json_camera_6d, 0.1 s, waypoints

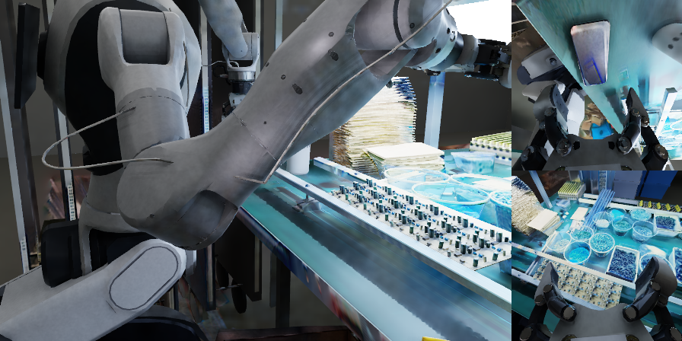R 321 -147 663, 73 9 67, 65 18 -74, 126. L -41 -119 1360, 0 98 22, 100 0 -1, 97. Camera 334, 0 -97 -23
{"right": {"position": [0.321, -0.147, 0.663], "rotation": [0.186, -0.980, -0.074, 0.652, 0.179, -0.736], "gripper": 0.126}, "left": {"position": [-0.041, -0.119, 1.360], "rotation": [0.011, -0.217, 0.976, 1.000, 0.000, -0.011], "gripper": 0.097}}

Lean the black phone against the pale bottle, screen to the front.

{"right": {"position": [0.321, -0.147, 0.663], "rotation": [0.186, -0.980, -0.074, 0.652, 0.179, -0.736], "gripper": 0.126}, "left": {"position": [-0.049, -0.107, 1.362], "rotation": [-0.002, -0.190, 0.982, 1.000, 0.003, 0.002], "gripper": 0.098}}
